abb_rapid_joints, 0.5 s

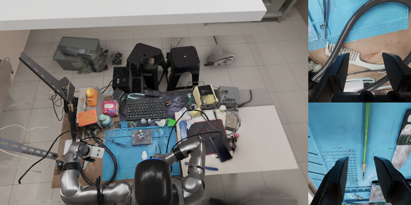R joints -78 -31 98 -33 -33 27 75, 154 -18 45, 9 -1 -100, 5 100 0, 36. L joints -82 106 -94 11 -19 -26 -68, 198 314 122, -5 -16 -99, -98 21 1, 47. Camera 34 -2 1045, 44 -2 -90, -7 -100 -2
T_ROB_R: MoveAbsJ [-77.9,-30.6,97.9,-33.0,-32.7,26.5,75.0], vmax, fine, tool0;
T_ROB_R: g_MoveTo 35.6;
T_ROB_L: MoveAbsJ [-82.1,105.6,-93.8,10.7,-18.6,-25.6,-68.2], vmax, fine, tool0;
T_ROB_L: g_MoveTo 47.2;

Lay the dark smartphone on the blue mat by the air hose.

T_ROB_R: MoveAbsJ [-85.5,-75.7,97.2,-37.1,-28.3,-17.8,57.5], vmax, fine, tool0;
T_ROB_R: g_MoveTo 81.8;
